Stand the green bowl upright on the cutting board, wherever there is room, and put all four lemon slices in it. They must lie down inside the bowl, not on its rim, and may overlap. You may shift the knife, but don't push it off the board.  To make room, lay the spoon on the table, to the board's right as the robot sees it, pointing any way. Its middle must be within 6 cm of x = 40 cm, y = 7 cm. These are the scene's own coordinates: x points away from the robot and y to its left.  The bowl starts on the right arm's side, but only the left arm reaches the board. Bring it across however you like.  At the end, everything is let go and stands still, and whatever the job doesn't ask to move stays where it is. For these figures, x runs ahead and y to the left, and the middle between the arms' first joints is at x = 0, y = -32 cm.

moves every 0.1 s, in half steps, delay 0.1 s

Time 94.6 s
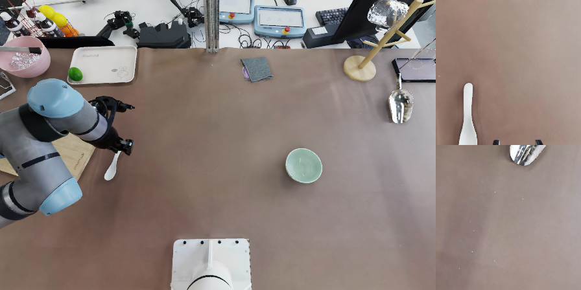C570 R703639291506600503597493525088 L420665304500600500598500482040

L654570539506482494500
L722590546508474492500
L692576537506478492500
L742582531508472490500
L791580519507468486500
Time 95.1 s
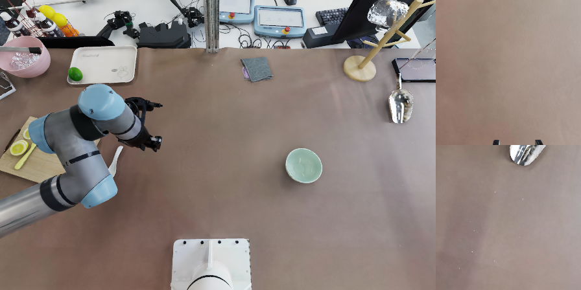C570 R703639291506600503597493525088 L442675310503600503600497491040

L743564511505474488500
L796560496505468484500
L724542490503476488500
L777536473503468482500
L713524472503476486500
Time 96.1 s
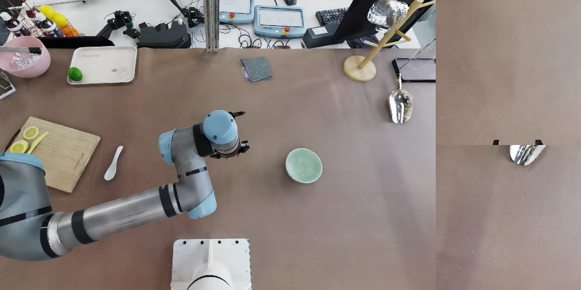C570 R703639291506600503597493525088 L516686307516598511596482520040

L754468414497468478500
L705472427497474482500
L707462420497474482500
L681460426495478484500
L647466435495482486500
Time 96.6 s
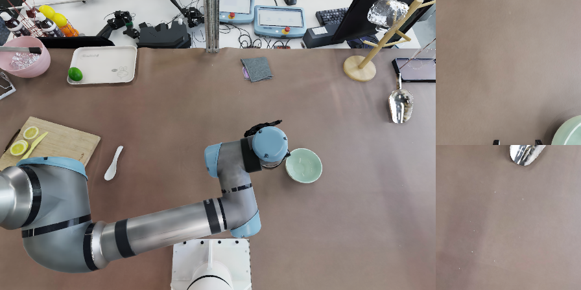C570 R703639291506600503597493525088 L549683297524596512590473533040

L604474453498486490500
L563484469498492494500
L533492480
L517496487
L510500492
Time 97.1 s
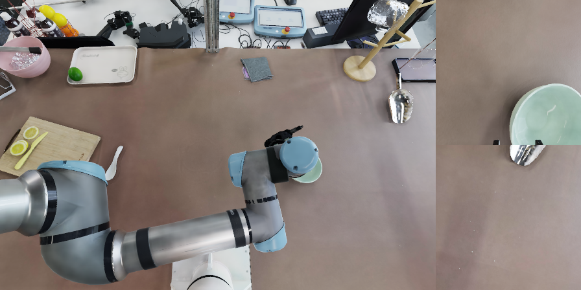C570 R703639291506600503597493525088 L564679291528595513587469539040

L506500494
L504502494
L502502496
hold
hold
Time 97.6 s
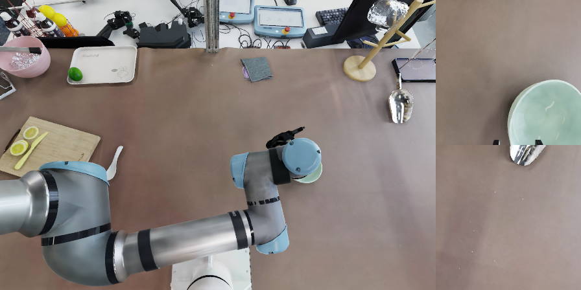C570 R703639291506600503597493525088 L565679290528595513586469540040

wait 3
L498512504500500500495
L498522506500500500495
L498534508500500500495
L502540508
L504544510
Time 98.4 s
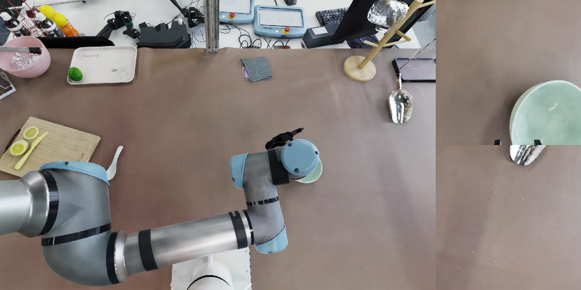C570 R703639291506600503597493525088 L565681290528595513586469540036

L508544508
L510546508
L512546507
L512544507
L510534504
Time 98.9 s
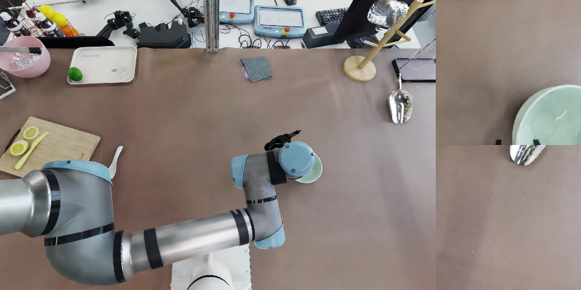C570 R703639291506600503597493525088 L566688291528595513586469540035

L506522504
L504512502500500500465
L502506500500500500465
L502502500500500500465
hold
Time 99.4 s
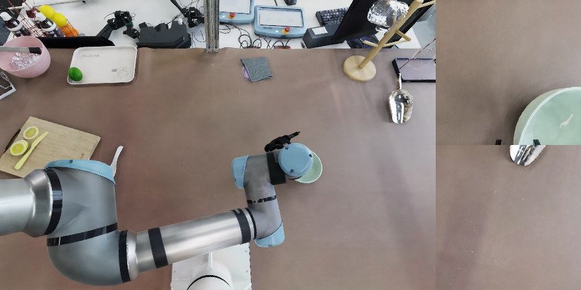C570 R703639291506600503597493525088 L567691292528595513586469540030

L502500500500500500474
L502500500500500500490
hold
hold
hold
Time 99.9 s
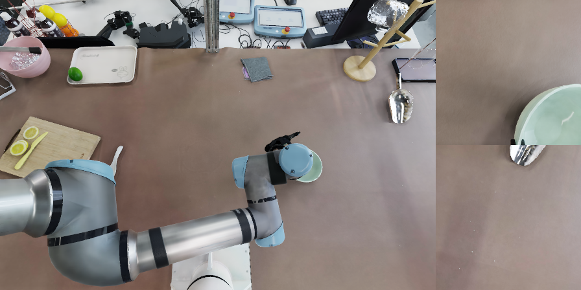C570 R703639291506600503597493525088 L567692292528595513587469540004

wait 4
L480458501
L460418502
L428384503
L400368509
L382360511
L402392508
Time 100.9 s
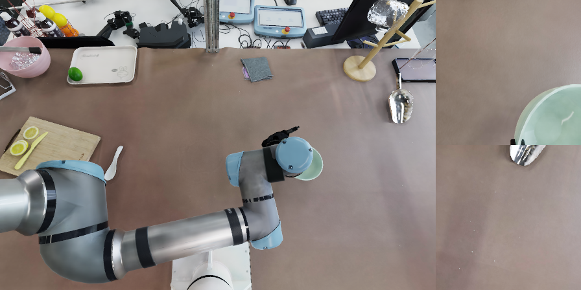C570 R703639291506600503597493525088 L559677292528595513586469540004

L398390509
L394388509
L384378509
L374368510
L400396509
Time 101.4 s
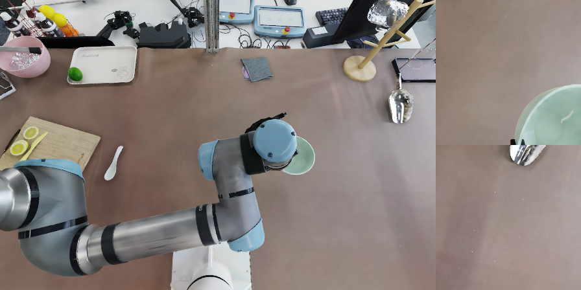C570 R703639291506600503597493525088 L546662293528595513586469540004

L396394509
L394390509
L384378509
L374368510
L400396507
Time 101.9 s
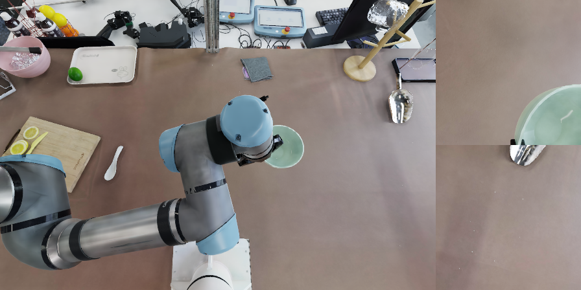C570 R703639291506600503597493525088 L530644294528595513586469540004

L398392507
L426424505
L446448504
L466470504
L480486503
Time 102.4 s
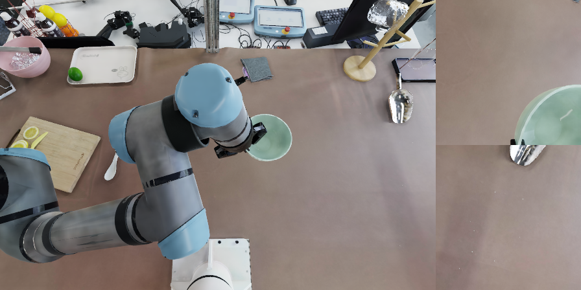C570 R703639291506600503597493525088 L517630294528595513586469540004

L488494503
L492496502
L496498502
hold
hold
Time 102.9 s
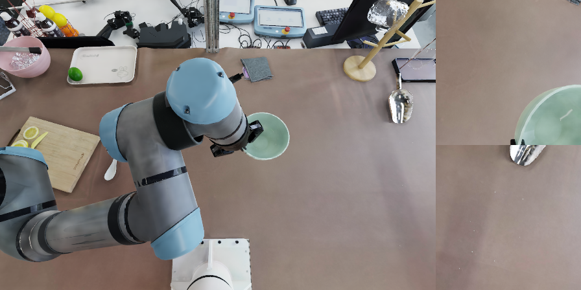C570 R703639291506600503597493525088 L516629295528595513586469540004

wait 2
L494508506
L479526521
L450554544500500502496
L411588572
L366618600500498504496
L316644625
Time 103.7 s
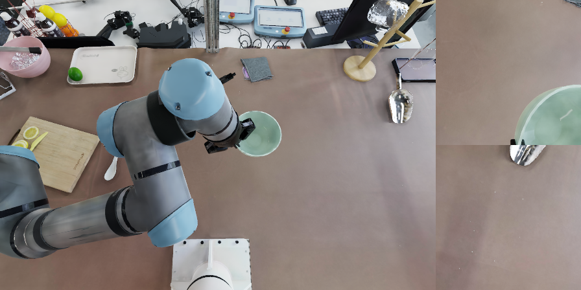C570 R703639291506600503597493525088 L510634299528595513587470540004

L345618603
L301630613500498504496
L255638619
L294610596
L240618600500498504496
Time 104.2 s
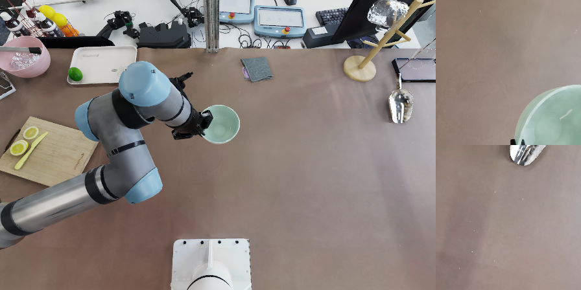C570 R703639291506600503597493525088 L483654316526596513587471540004

L301584569
L241594572
L298568551
L230578548
L289558534
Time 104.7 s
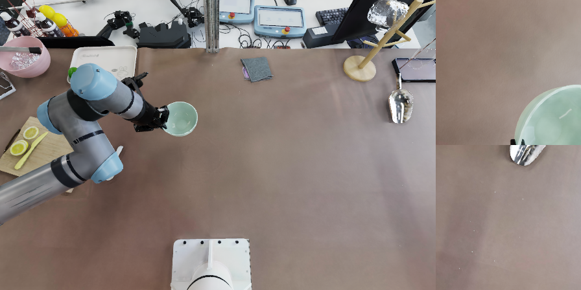C570 R703639291506600503597493525088 L449668328524596513587472541004

L221562525498498500496
L284544514
L220546497
L283532492
L228532472500496498496
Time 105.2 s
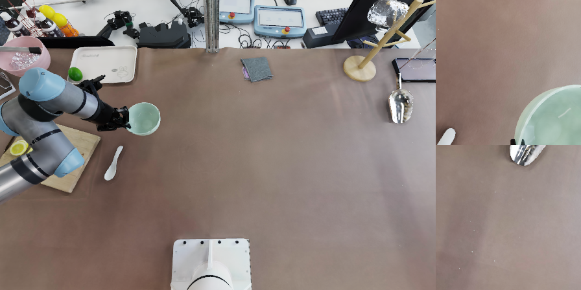C570 R703639291506600503597493525088 L412676332524596513587473542004

L293522473
L245520450
L216514423500496496496
L269508433
L256502409
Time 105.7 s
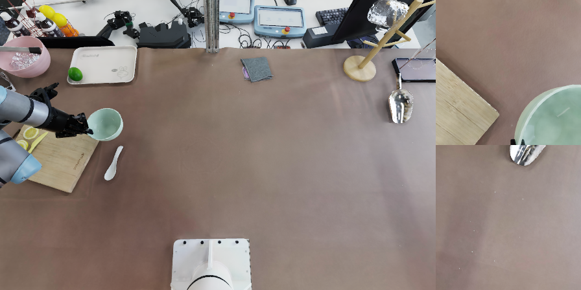C570 R703639291506600503597493525088 L375680327525596513586472543004

L267496397502498496496
L279492386
L305492391
L352492411
L403494438
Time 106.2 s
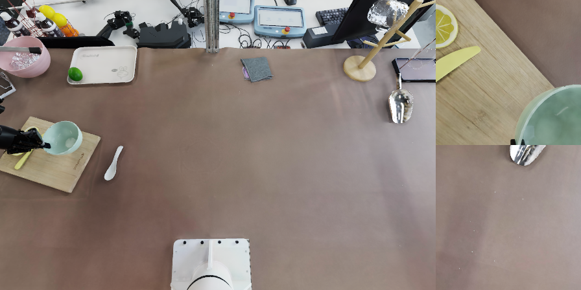C570 R703639291506600503597493525088 L341679312527595514585470544004

L444496463
L471498479
L487500489
L494502496
hold
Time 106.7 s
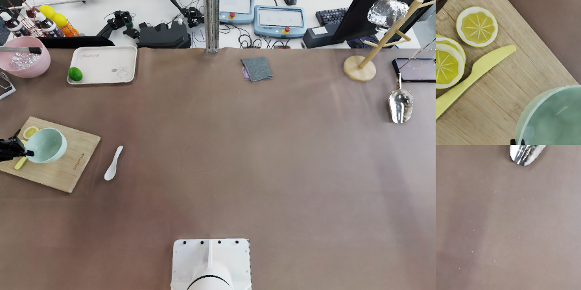C570 R703639291506600503597493525088 L331678306527595514585469544004

L504502502
L504502504
L506500504
L506500504
L504500502
hold
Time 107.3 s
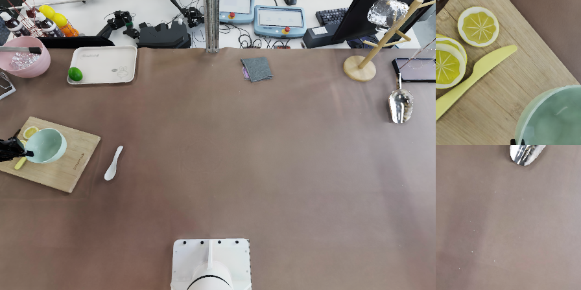C570 R703639291506600503597493525088 L331679306527595514585470544004

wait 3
L500510500
L500524500
L500536500
L498544500
L498546500
L498536500
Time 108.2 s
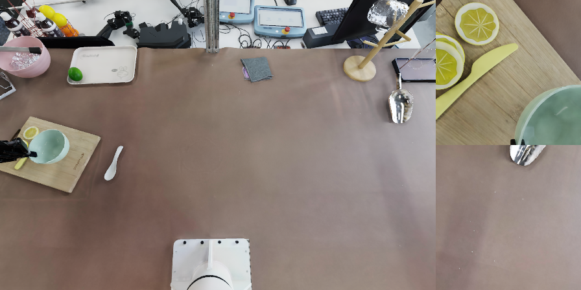C570 R703639291506600503597493525088 L331682306527595514585469544004

L498524500
L498514498500498498526
L498508498500498498526
L498504498500498498526
L496504500500500500526
